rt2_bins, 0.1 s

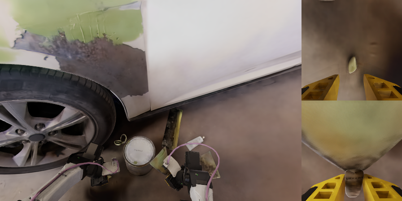R 154 -179 80, 28 38 -88, 71 -70 -8, 22. L 174 142 40, 7 -25 -97, -96 -28 0, 33. Camera -43 -56 872, 65 -4 -76, -2 -100 3

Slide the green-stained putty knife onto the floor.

0 128 119 126 115 135 134 237 128 128 128 128 128 128 168
